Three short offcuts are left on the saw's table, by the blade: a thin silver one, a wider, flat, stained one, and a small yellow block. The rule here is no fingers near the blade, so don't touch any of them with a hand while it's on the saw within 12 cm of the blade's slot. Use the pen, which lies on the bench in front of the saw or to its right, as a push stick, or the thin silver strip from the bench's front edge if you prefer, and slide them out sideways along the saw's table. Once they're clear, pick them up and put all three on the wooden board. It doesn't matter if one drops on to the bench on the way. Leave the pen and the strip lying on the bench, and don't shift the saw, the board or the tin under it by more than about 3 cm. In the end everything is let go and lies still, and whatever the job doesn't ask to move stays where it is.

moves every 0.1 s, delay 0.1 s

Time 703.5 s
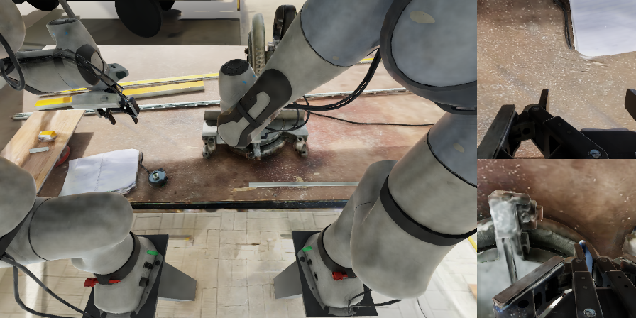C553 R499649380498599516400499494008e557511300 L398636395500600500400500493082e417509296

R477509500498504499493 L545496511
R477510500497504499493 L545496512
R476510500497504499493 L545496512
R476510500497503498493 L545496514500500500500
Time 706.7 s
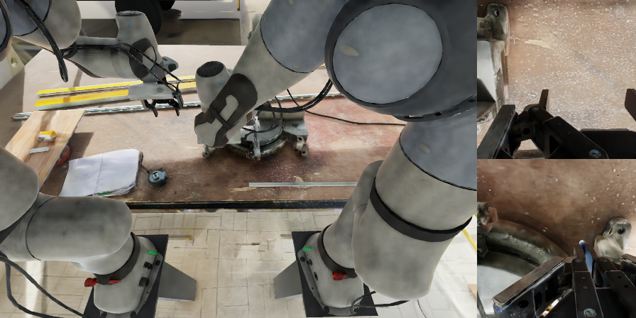C553 R486651381500599515400500497008e547514303 L434635404500600500400500495082e422510301

R503498499 L500498497
R503498499 L499498497
R503498498 L499498497
R502498498 L499498497
R501498498 L499499497
R501498498 L499500497
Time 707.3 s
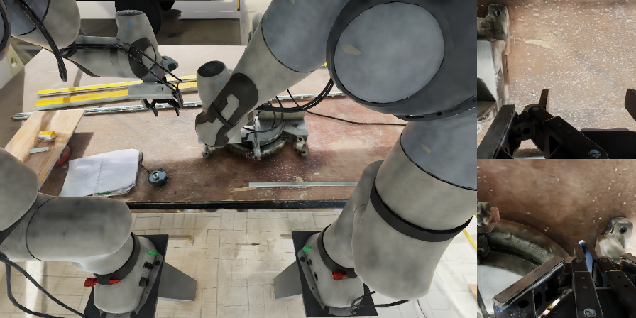C553 R487651380500599514400500498008e547514303 L433634404500600500400500495082e422510301

L500501498
hold
hold
hold
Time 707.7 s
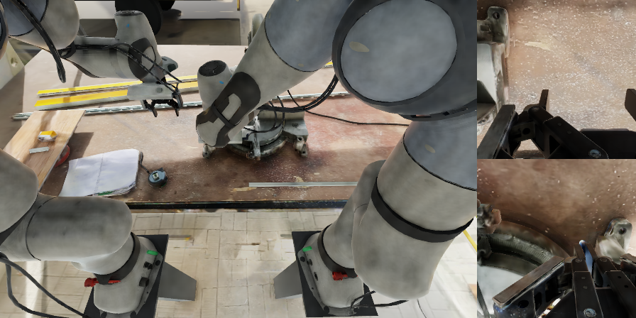C553 R487650380499599514400500498008e548514302 L433635403500600500400500495082e422510300

hold
R500489500499500499493
R500477499
R509471499497501499493
R518468500496502500493
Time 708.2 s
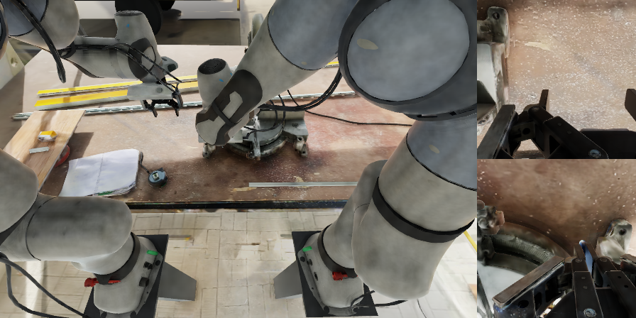C553 R488648379500599513400500498008e550513301 L433635403500600500400500495082e422510300

R529474502495503500493
R537481502495503500493
R542488500495503500493
R543491497494504500493
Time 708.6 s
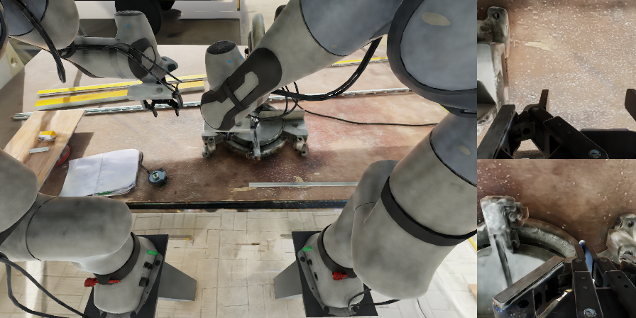C553 R498640380501600507400501503008e559510299 L433634403500600500400500495082e422510300

R535500496495503500493
R526507497496502501493
R515517498
R508524499
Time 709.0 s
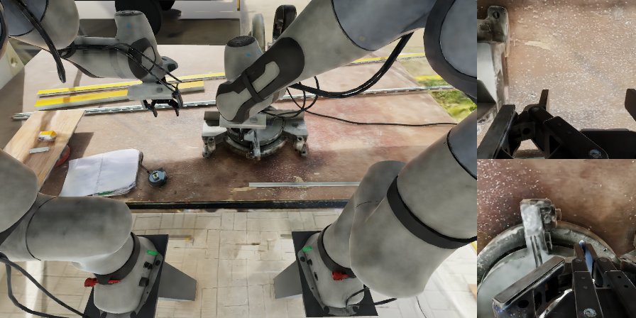C553 R508641378501600502400501506008e564509298 L433634403500600500400500495082e422510300

R501526502
R499527505
R498522508
R497516509
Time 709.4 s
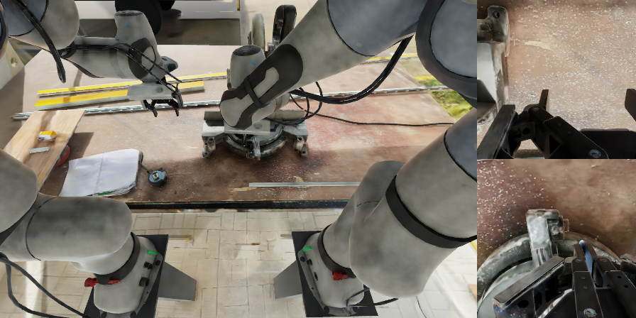C553 R509646376500600501400500506008e563509298 L433634403500600500400500495082e422510300

R493512509
R489509509
R486509508
R483510508
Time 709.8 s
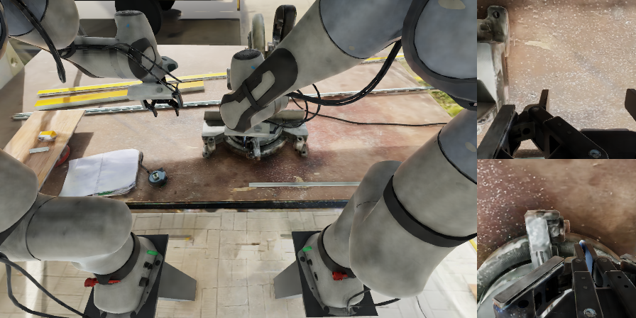C553 R509647377500600501400500506008e561510299 L433634403500600500400500495082e422510300

R481511508
R479511509
R478511509
R478510509
